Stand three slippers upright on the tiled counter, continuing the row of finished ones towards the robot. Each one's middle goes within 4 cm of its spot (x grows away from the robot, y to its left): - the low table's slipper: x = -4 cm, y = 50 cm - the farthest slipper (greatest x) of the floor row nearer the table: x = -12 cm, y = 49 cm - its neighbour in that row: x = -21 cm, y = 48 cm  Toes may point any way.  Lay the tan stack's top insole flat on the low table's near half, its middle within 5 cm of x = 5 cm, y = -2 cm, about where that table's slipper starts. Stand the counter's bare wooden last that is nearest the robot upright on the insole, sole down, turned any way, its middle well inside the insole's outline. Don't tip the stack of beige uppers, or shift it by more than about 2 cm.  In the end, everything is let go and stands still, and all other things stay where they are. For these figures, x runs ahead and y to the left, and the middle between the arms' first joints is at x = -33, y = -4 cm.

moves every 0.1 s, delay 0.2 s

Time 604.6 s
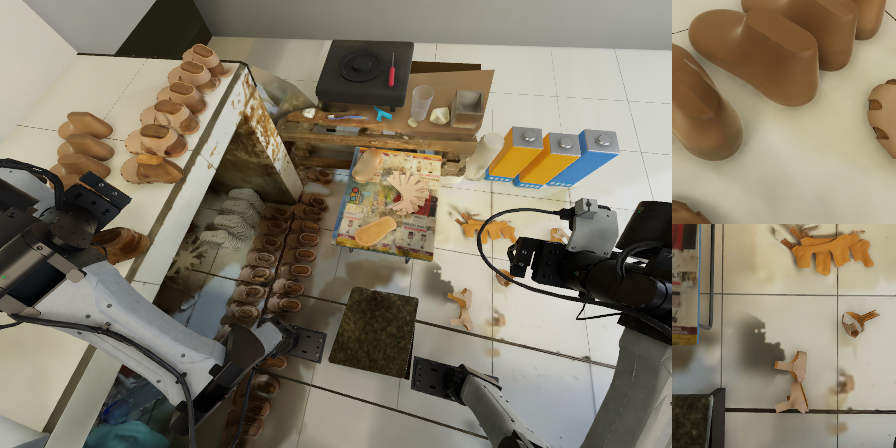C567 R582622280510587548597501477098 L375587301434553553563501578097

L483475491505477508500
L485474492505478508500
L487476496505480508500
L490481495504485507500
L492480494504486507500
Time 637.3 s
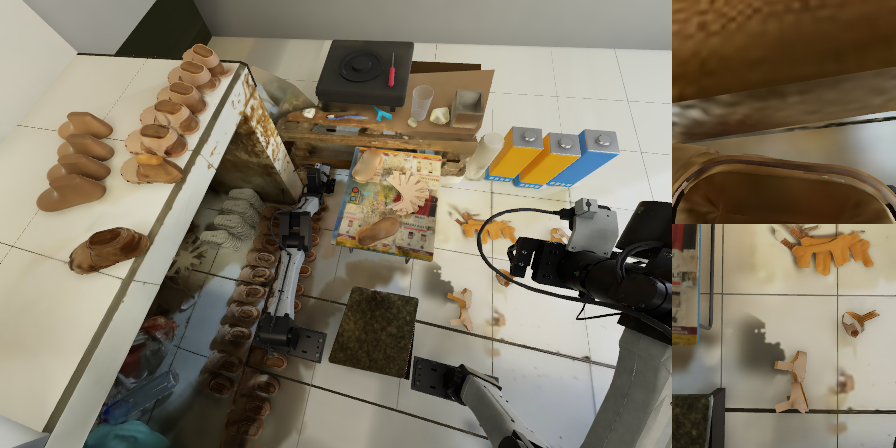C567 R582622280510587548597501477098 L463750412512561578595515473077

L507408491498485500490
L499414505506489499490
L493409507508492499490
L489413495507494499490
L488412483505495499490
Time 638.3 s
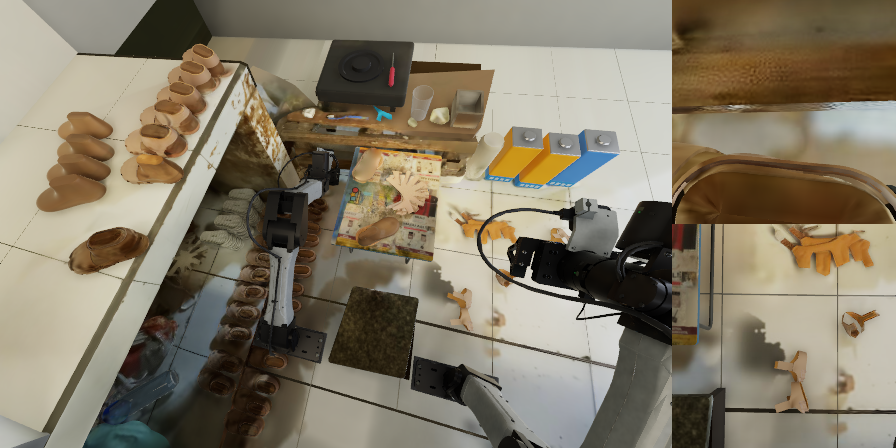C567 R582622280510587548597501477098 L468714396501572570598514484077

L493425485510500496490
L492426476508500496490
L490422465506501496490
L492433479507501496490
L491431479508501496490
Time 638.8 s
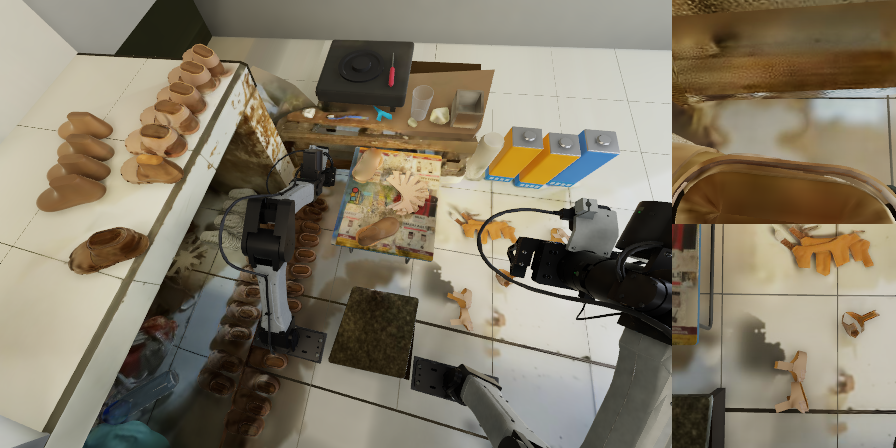C567 R582622280510587548597501477098 L466694384502570571598513484077

L490435471506501497490
L488430460505501497490
L489419462508502497490
L488415462509502497490
L488419461509502497490
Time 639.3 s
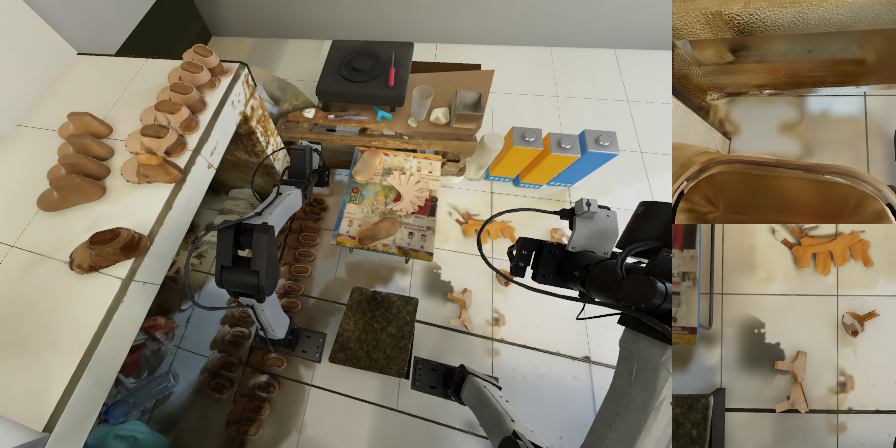C567 R582622280510587548597501477098 L465672372506568573598511482078

L487425459508501498490
L487429459508501498490
L486429459508500499490
L485428460509500499490
L484423461511499500490
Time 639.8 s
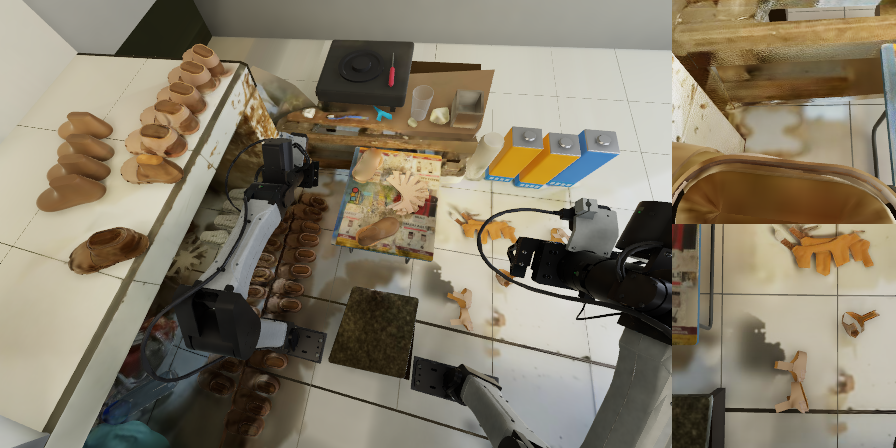C567 R582622280510587548597501477098 L462644356508564577598510481078

L487434477512499499490
L487429476514499500490
L484430470512498501490
L481423462512497502490
L484431473514497501490
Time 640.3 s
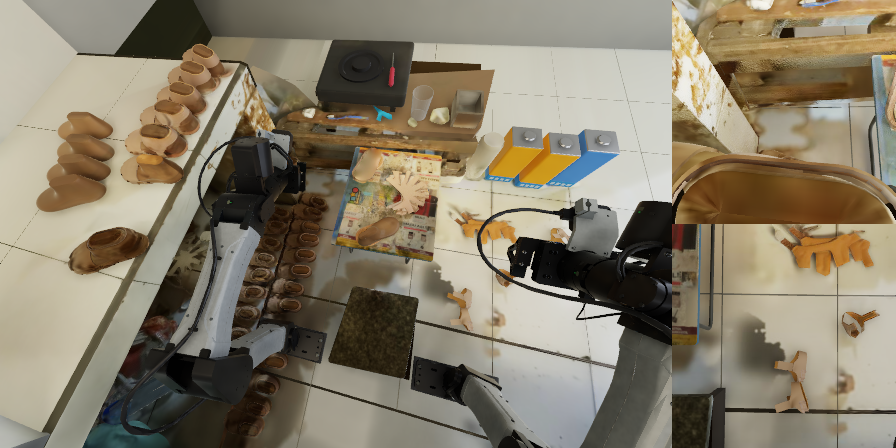C567 R582622280510587548597501477098 L458626343507561579598511482078

L483430472515496502490
L479435467512495503490
L474429461513494504490
L478438470514495503490
L478436467514494504490
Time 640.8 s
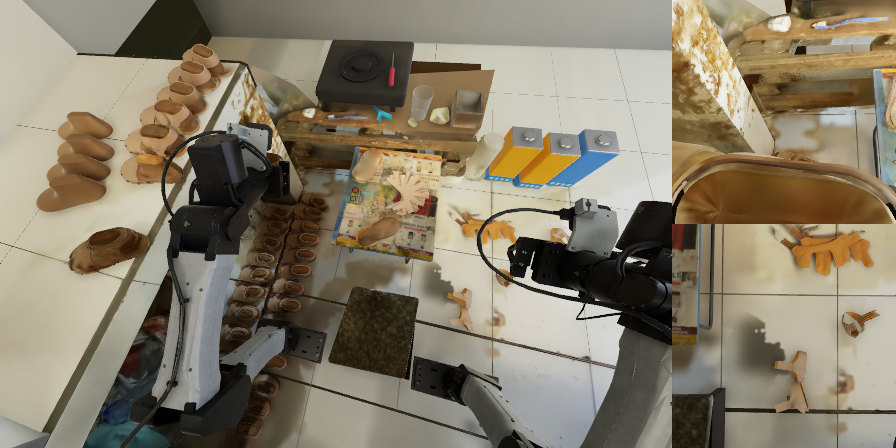C567 R582622280510587548597501477098 L452604331503556583598515486078

L470442464510494504490
L460438461510492504490
L457446467509493503490
L463459474507497501490
L466473481503500500490
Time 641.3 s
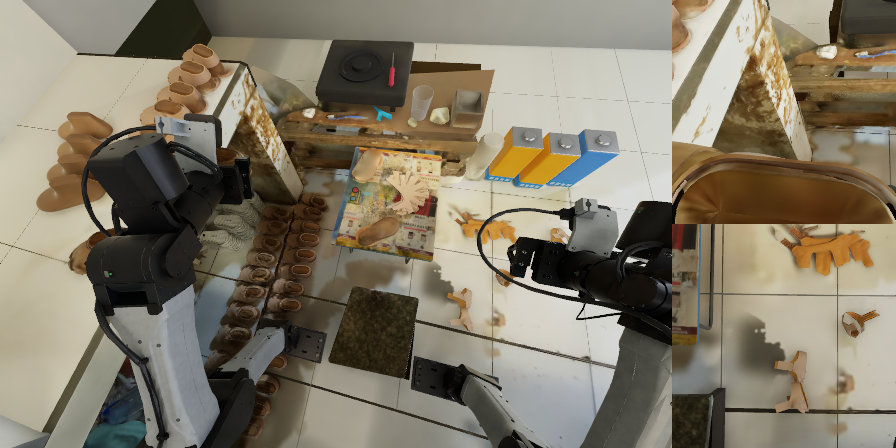C567 R582622280510587548597501477098 L440585320492547588598520498078

L481481488503503500490
L482484490503504500490
L478486489502504499490
L468487488501502499490
L480487493503504500490
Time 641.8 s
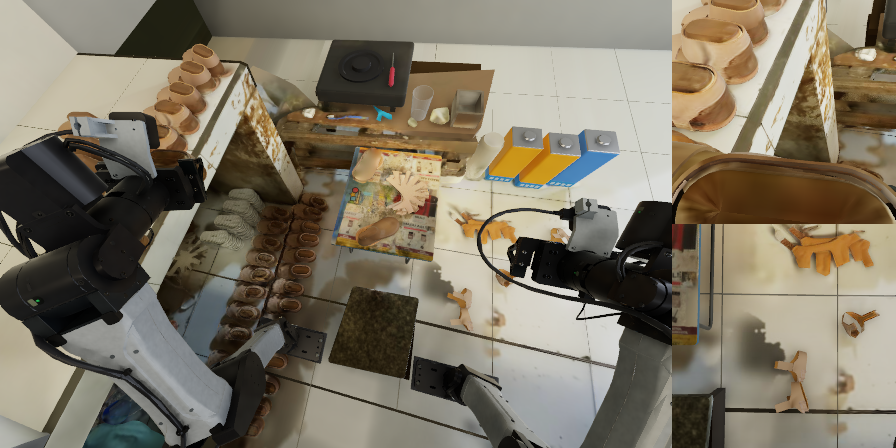C567 R582622280510587548597501477098 L423579314486548586598518506078

L481489494503505500490
L479489492502504500490
L470489491501502500490
L479490495502503501490
L483501496500504501490
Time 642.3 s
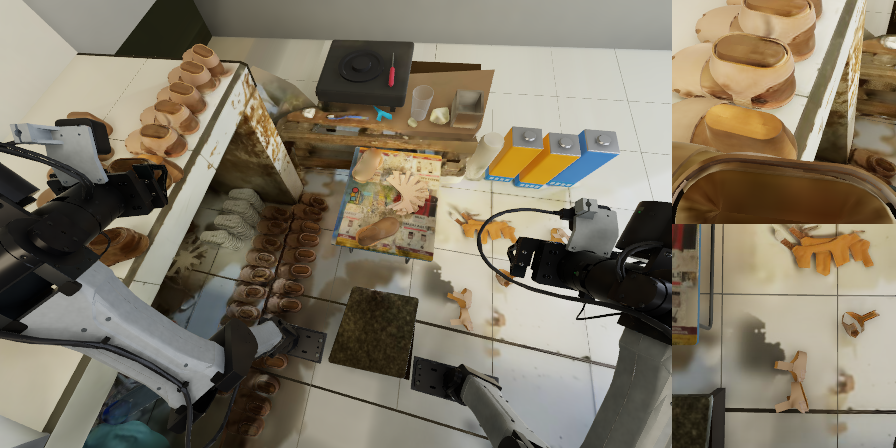C567 R582622280510587548597501477098 L408579311484553583599514509078

L486510494498504501490
L484515492496503501490
L489513495497503500490
L495519497496504499490
L500520498496504499490
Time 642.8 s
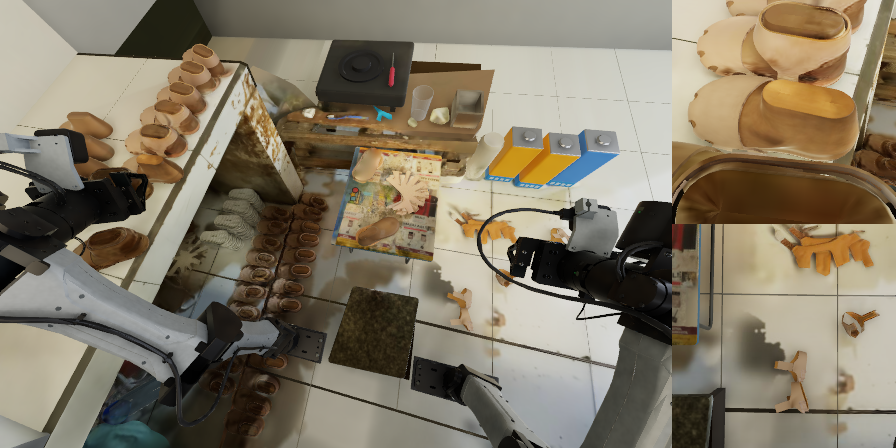C567 R582622280510587548597501477098 L396584310484559579599514509078

L502518496497503500490
L504509494499503502490
L507503492500502503490
L506500492501502503490
L505499493502501503490
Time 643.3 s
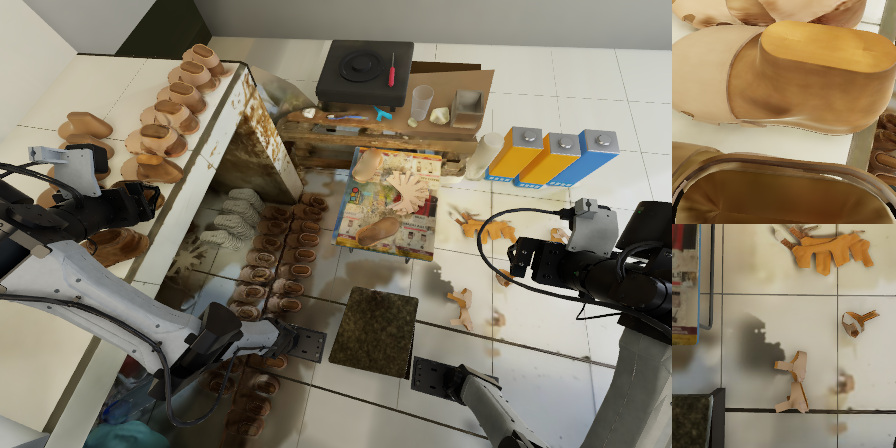C567 R582622280510587548597501477098 L394595311490566574599510505078

L505500494502501503490
L505500493501501503490
L505501493
L505501493
L505500493
